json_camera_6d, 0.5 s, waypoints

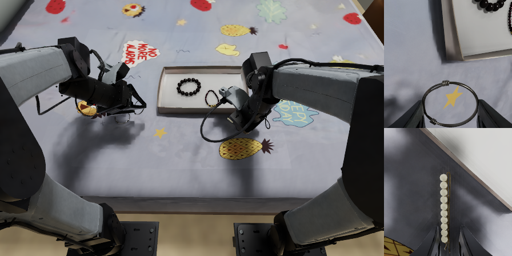R 150 -7 612, -9 36 93, 75 -59 30, 20. L -161 -62 574, 55 19 82, 84 -20 -51, 46. Camera 564, 0 -50 -87
{"right": {"position": [0.150, -0.007, 0.612], "rotation": [-0.655, -0.724, 0.216, 0.750, -0.587, 0.305], "gripper": 0.020}, "left": {"position": [-0.161, -0.062, 0.574], "rotation": [-0.062, -0.962, 0.266, 0.835, -0.196, -0.514], "gripper": 0.046}}

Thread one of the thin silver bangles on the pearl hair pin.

{"right": {"position": [0.147, -0.004, 0.614], "rotation": [-0.659, -0.720, 0.219, 0.745, -0.582, 0.327], "gripper": 0.004}, "left": {"position": [-0.161, -0.062, 0.573], "rotation": [-0.062, -0.962, 0.266, 0.836, -0.196, -0.513], "gripper": 0.041}}
